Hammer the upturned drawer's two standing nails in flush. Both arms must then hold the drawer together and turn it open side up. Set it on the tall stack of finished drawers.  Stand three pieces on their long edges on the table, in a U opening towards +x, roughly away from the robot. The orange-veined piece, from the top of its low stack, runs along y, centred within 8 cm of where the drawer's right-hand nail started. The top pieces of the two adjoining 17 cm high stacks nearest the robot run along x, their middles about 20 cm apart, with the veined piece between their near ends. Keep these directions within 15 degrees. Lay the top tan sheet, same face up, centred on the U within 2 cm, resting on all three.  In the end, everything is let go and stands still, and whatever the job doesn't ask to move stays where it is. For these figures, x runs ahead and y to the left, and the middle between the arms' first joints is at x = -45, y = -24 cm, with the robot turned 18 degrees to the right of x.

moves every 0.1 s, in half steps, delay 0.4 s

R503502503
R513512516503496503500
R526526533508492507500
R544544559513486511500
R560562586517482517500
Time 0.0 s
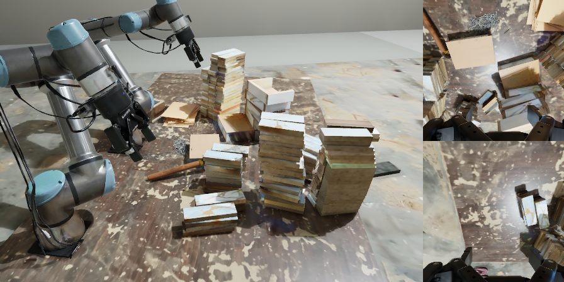C531 R466604407547588492517500598088 L494605591547588496511499599087

R572580617519476524500
R579598649519472529500
R578616681517468534500
R571628710513466539500
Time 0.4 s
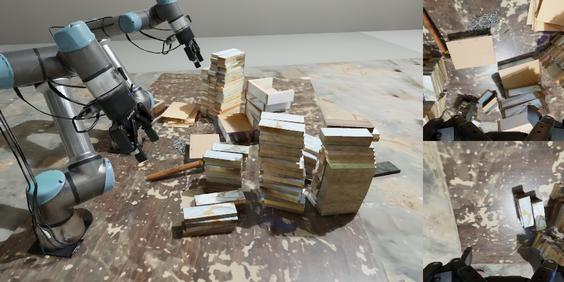C531 R469606411545589495515498599088 L494605591547588496511499599087

R551602671508474531500
R538612689504472534500
R523620707500472534500
R507634733497468537500
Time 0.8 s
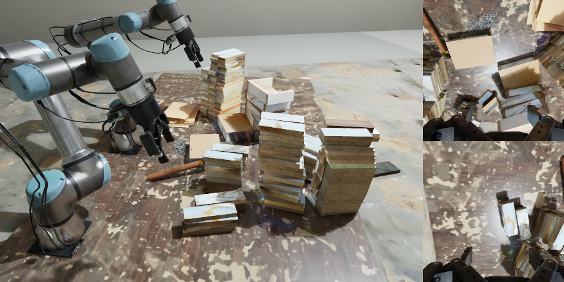C531 R478617427535593507504491599088 L494605591547588496511499599087

R499608690496474528500
R481614700493472530500
R464616700489472528500
R448622709486472527500
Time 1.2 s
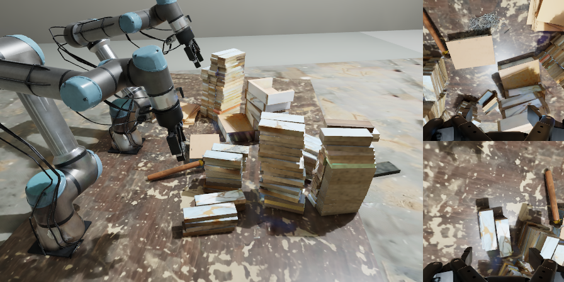C531 R484631450520597513494488599088 L494605591547588496511499599087

R434622704484472526500
R429614685483474522500
R431596651485478518500
R443572611487484512500
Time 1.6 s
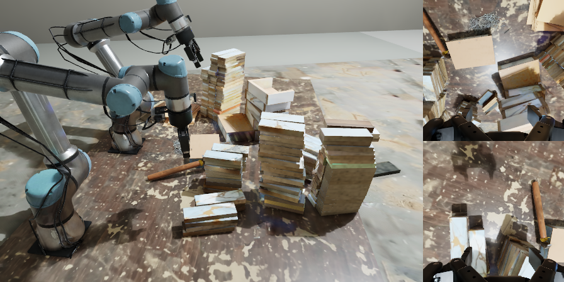C531 R482645475506599512484489598088 L494605591547588496511499599087

R461548571491490507500
R476528540494494504500
R488516521
R494508511
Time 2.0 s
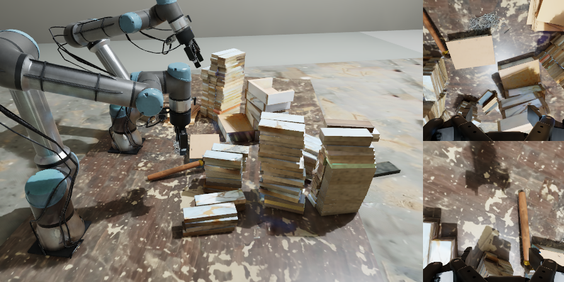C531 R475658497496600506474493596088 L494605591547588496511499599087

R496504505
R499502504
hold
hold
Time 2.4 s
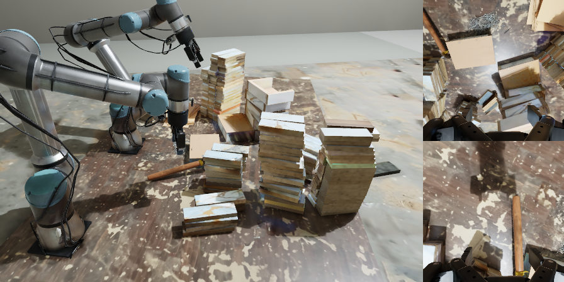C531 R471662504493600503471495596088 L494605591547588496511499599087

R511510511498500499500
R536534541490502498500
R564570586478504496500
R584608630471504491500
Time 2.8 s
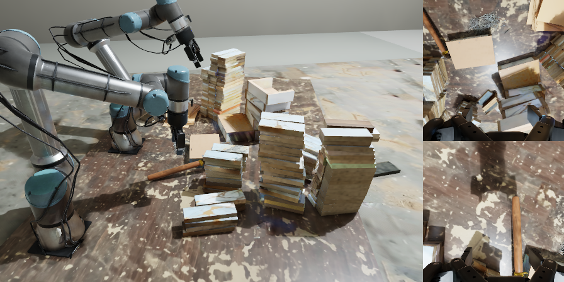C531 R471663504493600502471496595088 L494605591547588496511499599087

R586630654466504487500
R571624642471504487500
R548592606480502490500
R529560566488502493500
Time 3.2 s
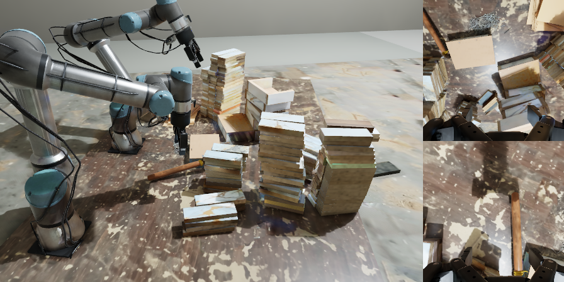C531 R474667508493600499471499596088 L494605591547588496511499599087

R515532535494500498500
R506514517
R504506508
R503502503
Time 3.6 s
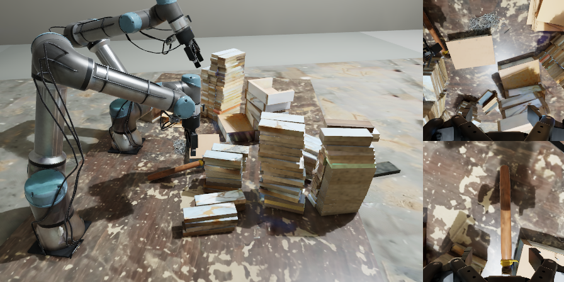C531 R483680525497599487473512595088 L494605591547588496511499599087

hold
hold
hold
hold
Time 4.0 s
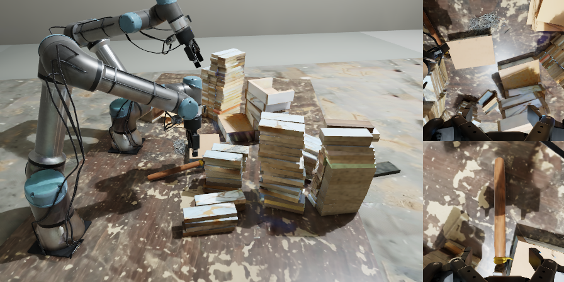C531 R484683528498599485473514595088 L494605591547588496511499599087

hold
R499502497500500500460 L499498508
R499506497501500498460 L497498514498500499500
R497514497501500498460 L496496522
R495522496 L497496526494500498500
R495526496500500500460 L496496528
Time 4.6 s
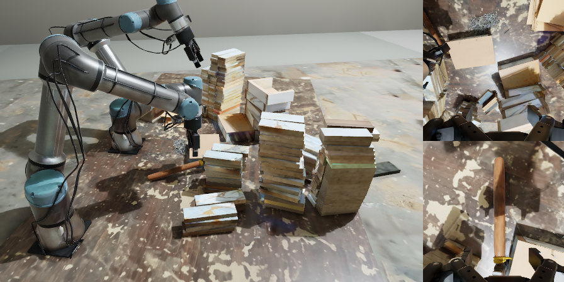C531 R485684528498599485473514595088 L494605591547588496511499599087

R495530496500500500474 L496496528494500500500
R495532496500500500488 L495496530
R493534495500500500488 L495496530494500500500
R495534496500500500495 L495496530
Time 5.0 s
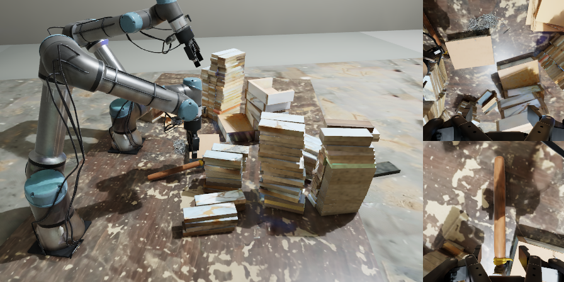C531 R484685528498599485473514595055 L494605594547588495511499599087

R495534496 L496494528
R496536494 L496494528494500498500
R498538495 L496494528
R498540493 L495494530494500498500
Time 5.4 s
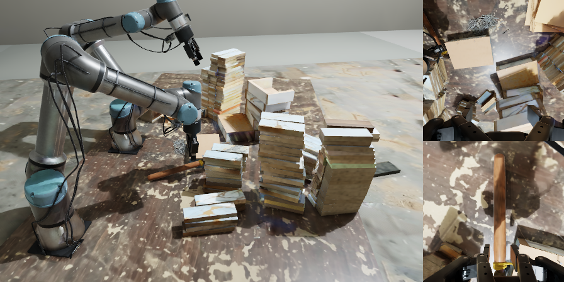C531 R484688527499599485473514595036 L493604597547588493511502599087

R500540494 L495494530
R506538496 L495494530494500498500
R510534497 L497494531
R517528500 L498494529494500500500
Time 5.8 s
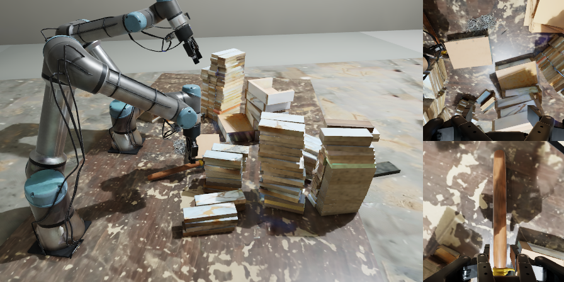C531 R484692527499599485473514595035 L492604601548587491512504599087

R520522503 L498494529
R524516505 L496494528494500500500
R528512506 L495494530
R526508505 L495496530494500498500
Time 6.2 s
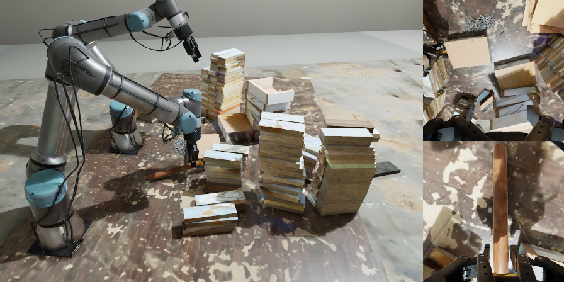C531 R484697526498599485473514595035 L492603604548587489512506599087

R523506507 L495496530
R516504504 L497496531494500498500
R509504504 L497494531
R506502502 L498494529494500498500
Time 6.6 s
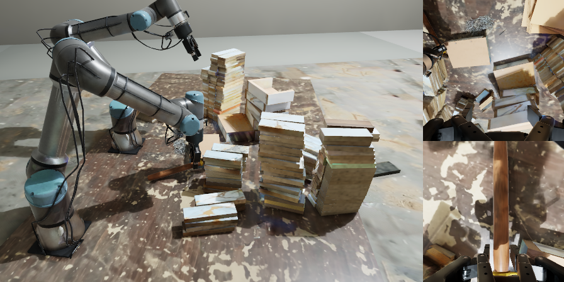C531 R487699527498599485473514595035 L491603608548587487512508599087

L498494529
R502502501498500499465 L496494528494500498500
R502502501498500499465 L495494530
R500502500498500499465 L495494530494500500500
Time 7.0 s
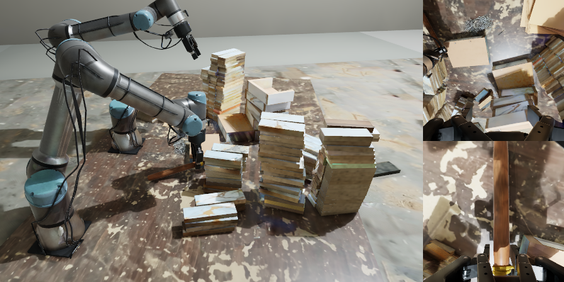C531 R489699527498599485473514595035 L490602612549586485512510599087

L495494530
R499500502500500500475 L495496530494500500500
R500500500500500500475 L495496530
R500492500500500500475 L495496530494500500500
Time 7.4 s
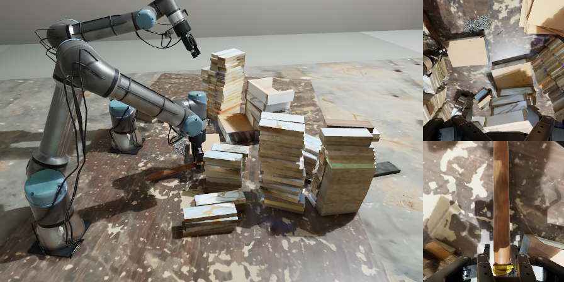C531 R489699527499599485473514595030 L490602615549586484512512599087

R500486500 L495494530
R500474500 L495494530
R499464502 L495494530494500498500
R501454503 L496492528
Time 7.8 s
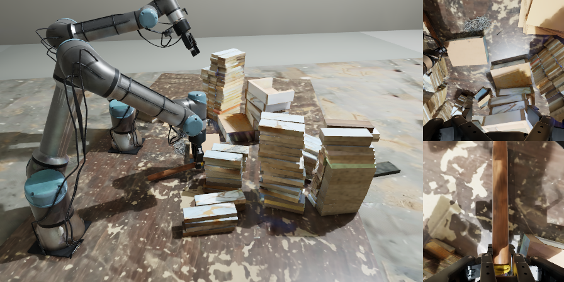C531 R489699527499599484473515595025 L489601619549585482512514598087

R501450503 L496490528
R502448501 L497488526
R502448501 L497486526496500500500
R502458501 L497488520
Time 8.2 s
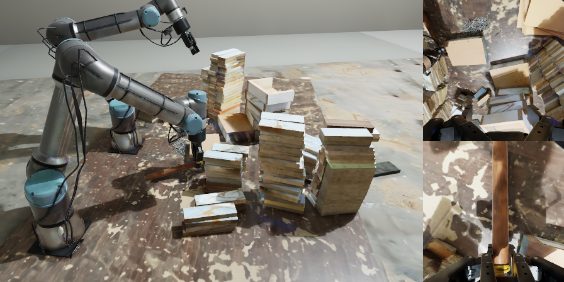C531 R489698527498599484473515595025 L489600622550585480512516598087

R502458501 L496484522
R502456501 L495478524
R502452501 L497472526
R502450501 L496466528
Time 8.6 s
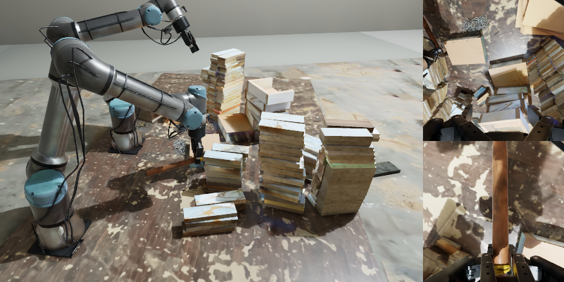C531 R489692527498599484473515595025 L488599625550584479512518598087

R502448501 L496464528
R502446501 L496462528
R502450501 L497464526
R502454501 L495468524
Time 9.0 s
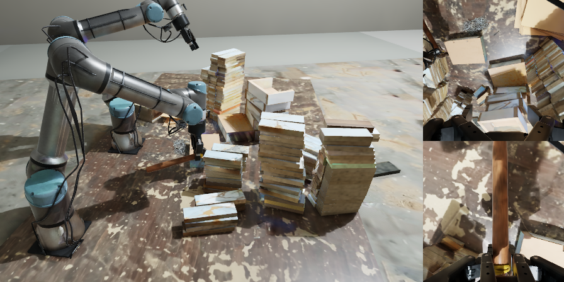C531 R489688527498599484473515595025 L488597628550584478512519598087

R502466501 L497476518
R500476500 L498484512
R500484500 L500492506
R500488500 L500496504
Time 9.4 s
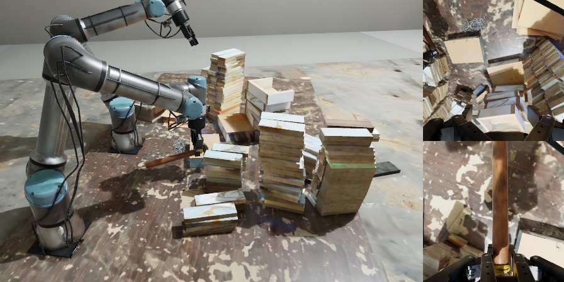C531 R489682528498599484473515595025 L487592631550584478512519598087

R502492501
R502492501
R502494501
R502496501
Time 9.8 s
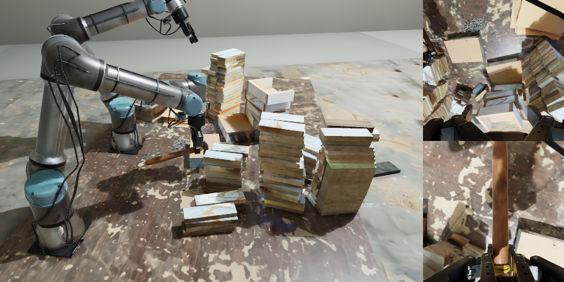C531 R489680528498599484473515595025 L487590633550584478512519598087

hold
hold
hold
hold
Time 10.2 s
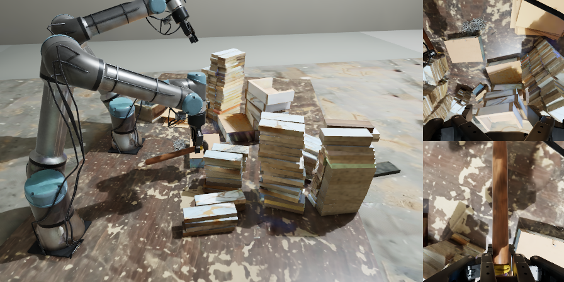C531 R489679528499599484473515595025 L487590633550584478512519598087

R496500505499500502490
R491500512499500504490
R484500520497500507490
R477502528496500509490
R473502533494502511490
R470502534494502511490
R470502536493502512490
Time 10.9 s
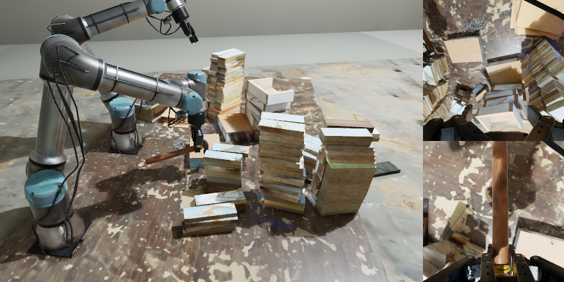C531 R489678528498599484473515595025 L487590633550584478512519598087

R470502536493502512490
R469502537493502512490
R469502537493500512490
R469502537491500512490
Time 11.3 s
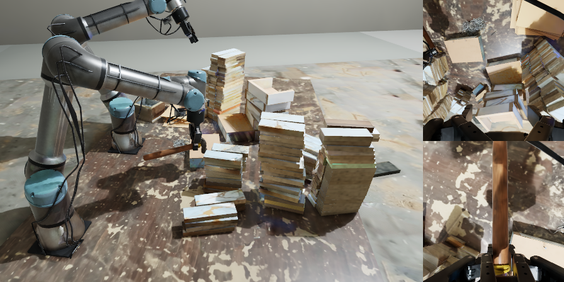C531 R486678532495598482473515595025 L487590633550584478512519598087

R469502537491500512490
R469502537491502512490
R469502537494502511490
R469502537494502511490
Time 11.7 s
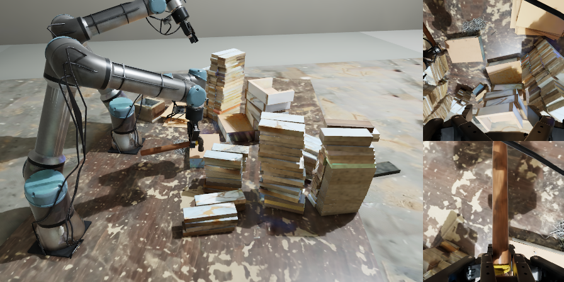C531 R483678536490597480472517595025 L487590633550584478512519598087

R469502537494502511490
R469502537493500512490
R469502537491500512490
R470506536491500512490
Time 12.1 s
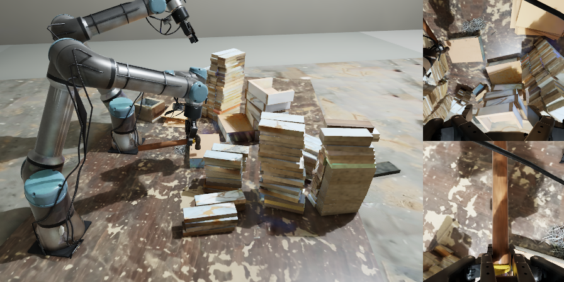C531 R479677541485596477472518594025 L487590633550584478512519598087

R470510534492502510490
R477522528495502509490
R481530523495502507490
R486540514498500506490
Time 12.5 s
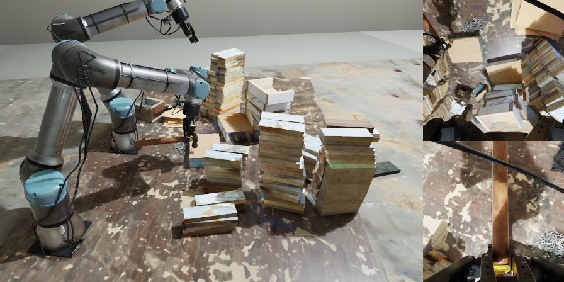C531 R475677546480595474471520594025 L487590633550584478512519598087

R490544509
R494544504
R495544502
R496534500
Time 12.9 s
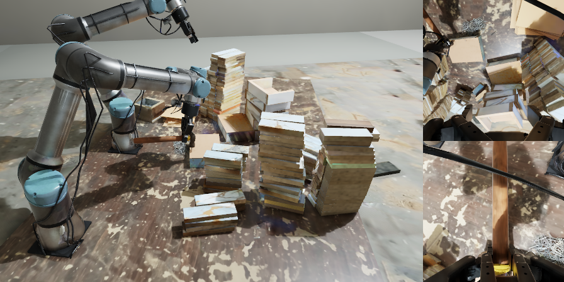C531 R473679548478594473471521594025 L487590633550584478512519598087

R496526499
R496512499
R496502499
R496492499
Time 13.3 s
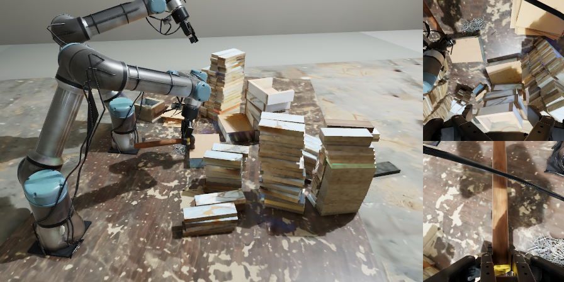C531 R472683549477593473471520594026 L487590633550584478512519598087

R496482499
R496476499
R498472499
R498484499
R500498500
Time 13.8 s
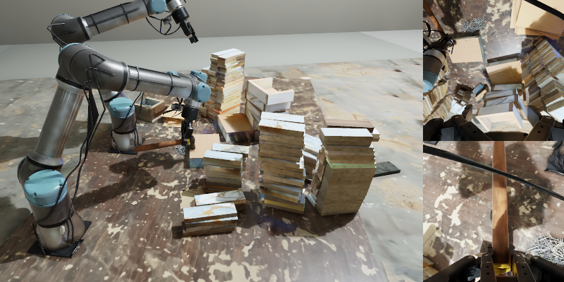C531 R472684550477593473471520594025 L487590633550584478512519598087

R498516499
R500528500
R498540499
R498546499
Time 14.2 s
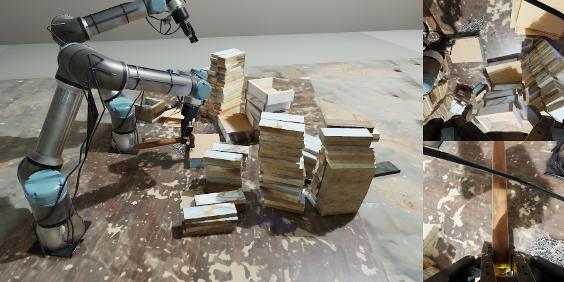C531 R472681549476593472471521593025 L487590633550584478512519598087

R498540499
R496538499
R497542497
R497538497
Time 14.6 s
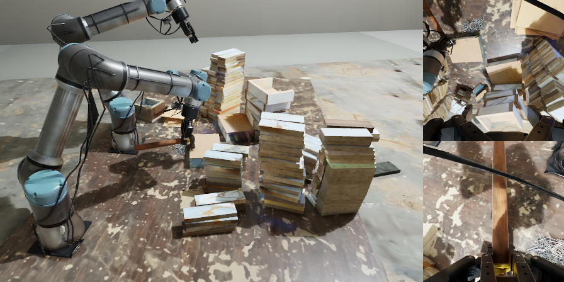C531 R472683550477593473471520594025 L487590633550584478512519598087

R497536497
R498534499
R498532499
R500500500500500500490
